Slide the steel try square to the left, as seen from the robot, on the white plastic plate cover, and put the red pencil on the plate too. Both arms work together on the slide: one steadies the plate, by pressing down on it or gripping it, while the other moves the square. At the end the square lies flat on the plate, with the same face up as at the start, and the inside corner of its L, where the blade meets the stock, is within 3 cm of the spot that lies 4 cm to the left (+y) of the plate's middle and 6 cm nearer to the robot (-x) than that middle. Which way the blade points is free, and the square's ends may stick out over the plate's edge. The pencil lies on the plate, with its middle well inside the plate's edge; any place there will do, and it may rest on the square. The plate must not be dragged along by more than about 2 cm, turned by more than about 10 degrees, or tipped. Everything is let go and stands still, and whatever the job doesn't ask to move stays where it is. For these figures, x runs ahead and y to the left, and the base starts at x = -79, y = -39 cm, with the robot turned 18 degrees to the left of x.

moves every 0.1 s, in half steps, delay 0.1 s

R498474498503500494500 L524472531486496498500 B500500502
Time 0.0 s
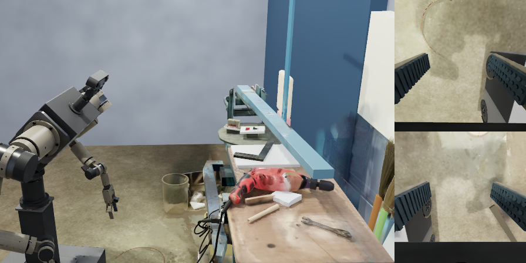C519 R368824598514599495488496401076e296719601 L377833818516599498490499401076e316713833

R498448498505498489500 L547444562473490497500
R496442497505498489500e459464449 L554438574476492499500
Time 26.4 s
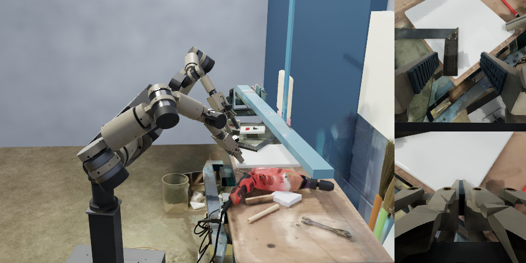C519 R547682680552576538559500419000e469592605 L542665725550579464441500419057e495595816

Le509508505
L498500500e509510505
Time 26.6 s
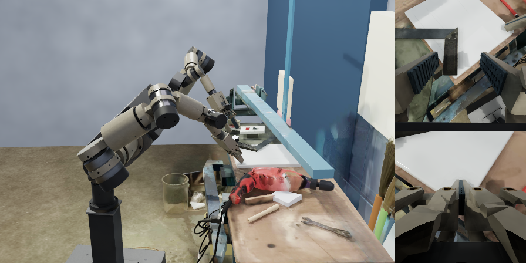C519 R547682680552576538559500419000e469592605 L542665725550579464441501419057e496596816

L496500501
L496498503
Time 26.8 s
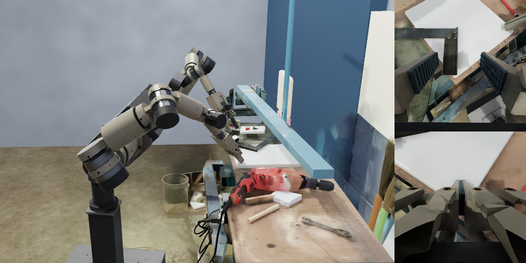C519 R547682680552576538559500419000e469592605 L542665725550579464441500419057e496596817

L496498503
L496498501
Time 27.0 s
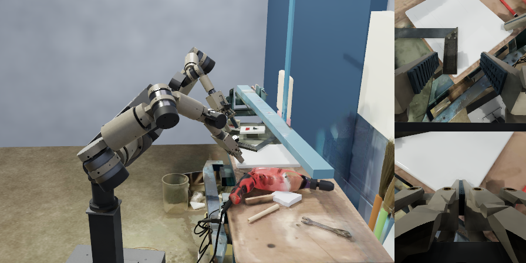C519 R547682680552576538559500419000e469592605 L541664725550579464441500419057e496596817

L496498501
hold
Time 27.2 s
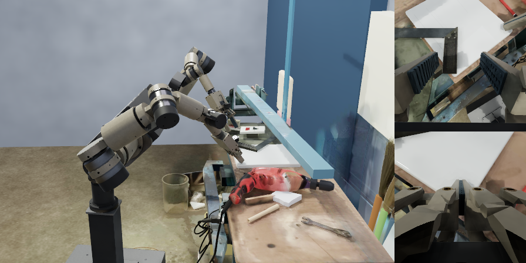C519 R547682680552576538559500419000e469592605 L541664725550579464441500419057e496596817

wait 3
R512488482500512500500
R526472466500524498500
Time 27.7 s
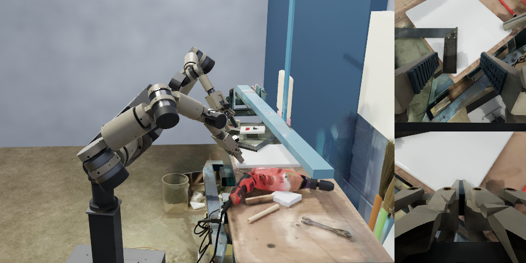C519 R548682678553577536555500417000e468591606 L541664725550579464441500419057e495596817

R524478471500524498530
R517490478500522498530
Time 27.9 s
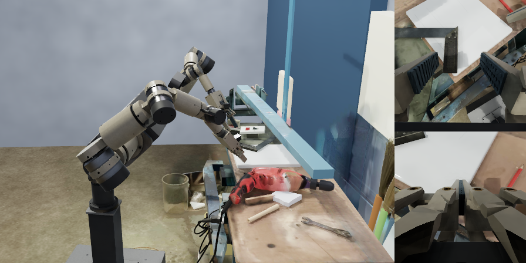C519 R550679675557576530547500412005e465589609 L541664725550579464441500419057e495596817

R517492480500522498524
R517494480500522500507
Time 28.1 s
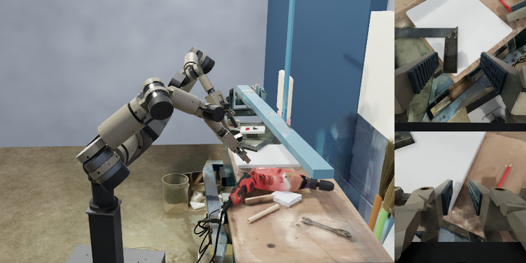C519 R552678673560576525539500408028e463588613 L541664725550579464441500419057e495596817

R517496480500522500500
R517496478500522498500
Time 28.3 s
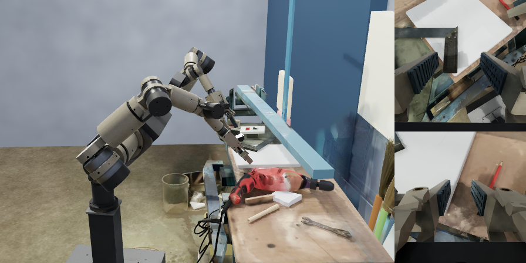C519 R554678670562576520531500405029e461588617 L541664725550579464441500419057e495596817

R517498478500522498500
R516500480500522498500
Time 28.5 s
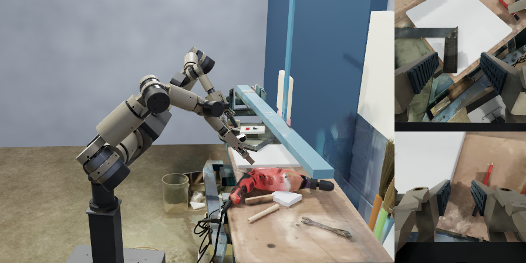C519 R556678667564576514522500402029e459588621 L541664725550579464441500419057e495596817

R514502482500520498500
R511502489500514500500
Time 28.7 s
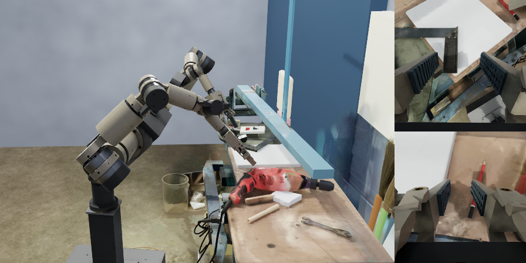C519 R557678665565575509514500401029e458588624 L541664725550579464441500419057e495596817

R509502489500512500500
R510504487500514498500
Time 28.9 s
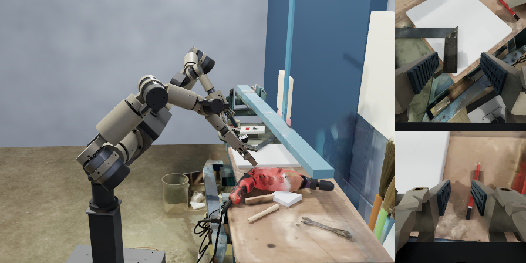C519 R558678664565575506509500400029e458589627 L541664725550579464441500419057e495596817

R511506489500514498500
R509506491500512500500
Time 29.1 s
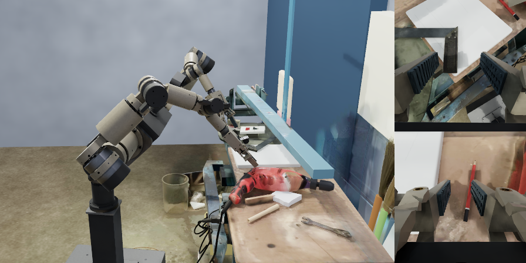C519 R559678662566575502504500400029e458590629 L541664725550579464441500419057e495596817

R509504491500510500500
R505502493500506500500
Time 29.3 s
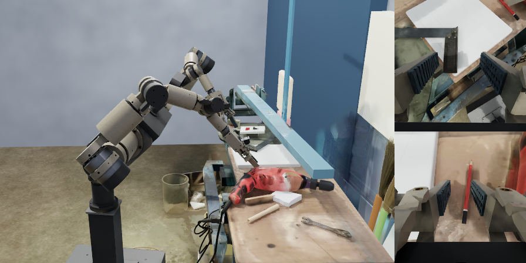C519 R560679661566575499499499400029e458591631 L541664725550579464441500419057e495596817

R503504496500504500500
R505506495500506500500
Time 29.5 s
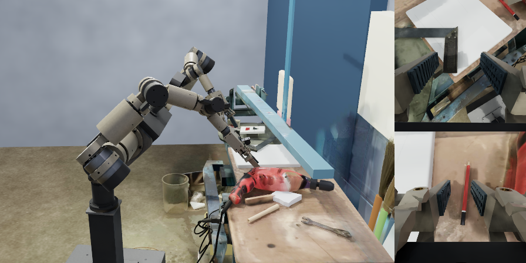C519 R561679661566575498498499400029e458592632 L541664725550579464441500419057e495596817

R505508495500506500500
R503508496
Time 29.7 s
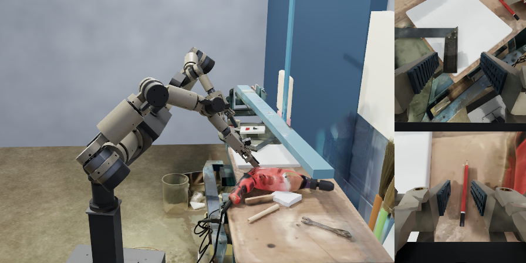C519 R561680660566575496495499400029e458592633 L541664725550579464441500419057e495596817

R503506496500504500500
R504504497
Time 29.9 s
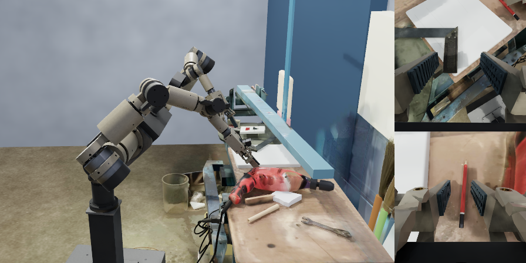C519 R561681659566575495494499400029e458593633 L541664725550579464441500419057e495596817

R504504497502502498500
R504504497502504500500
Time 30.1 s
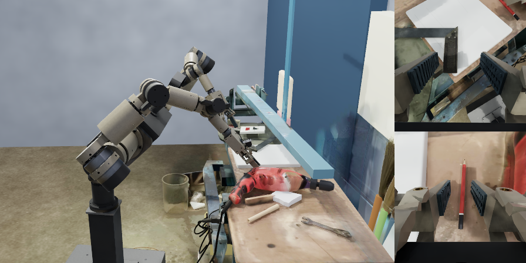C519 R562681659567574495493500400029e459593634 L541664725550579464441500419057e495596817

R502504498e511504492
R502504498e511502491
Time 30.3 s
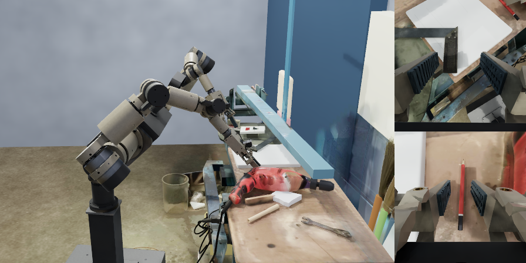C519 R562681659566575494492500400029e459593633 L541664725550579464441500419057e495596817

R502504500500502500500
R504504497
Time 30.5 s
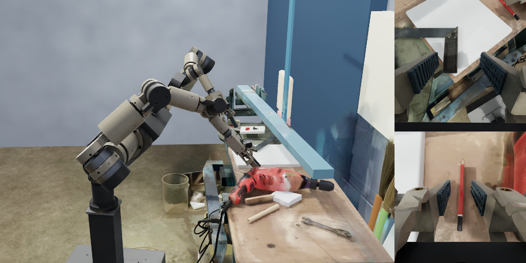C519 R562682658566575494491500400029e460594633 L541664725550579464441500419057e495596817

R504504497500502500500
R502504498500504500500
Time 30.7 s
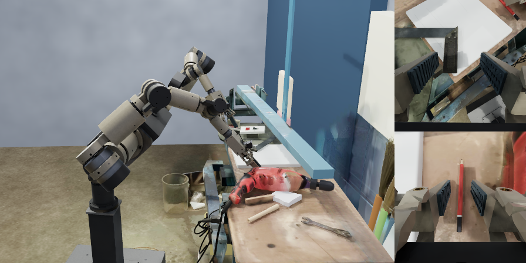C519 R563682658566575493490500400029e460594634 L541664725550579464441500419057e495596817

R502504500
R502504500e511502491
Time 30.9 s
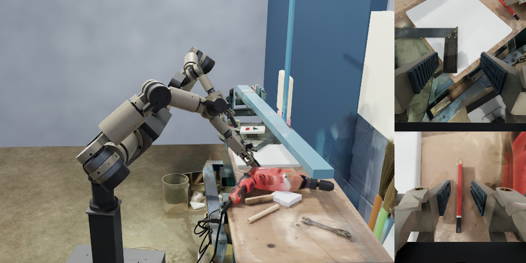C519 R563682658566575492489499401029e460594634 L541664725550579464441500419057e495596817

R502504498500502500500e511502491
R502504500502504500500
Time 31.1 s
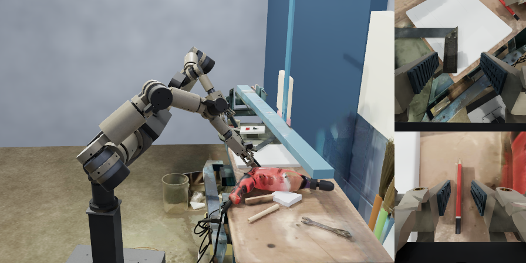C519 R563683657566575492488499401029e461594633 L541664725550579464441500419057e495596817

hold
hold
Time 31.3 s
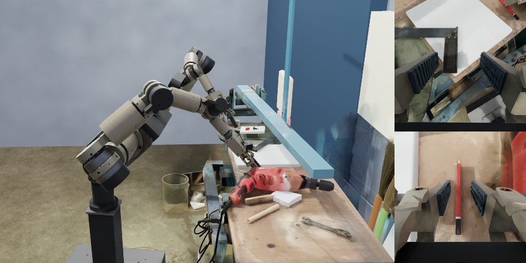C519 R563683657566575491487500401029e461595633 L541664725550579464441500419057e495596817

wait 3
R503510504
R501518506
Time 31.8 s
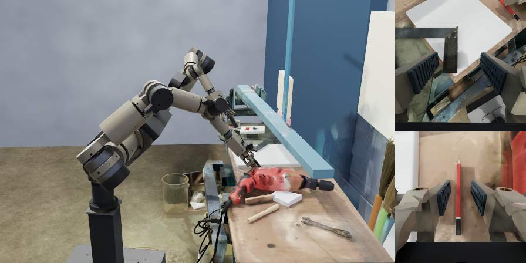C519 R563684658566575492487500401029e462595634 L541664725550579464441500419057e495596817

R500516502500500500495
R500512500500500500495
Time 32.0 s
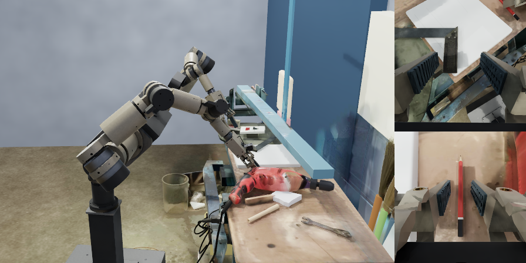C519 R563685658566574492488500401028e462596634 L541664725550579464441500419057e495596817

R500506500500500500472
R500502500500500500474
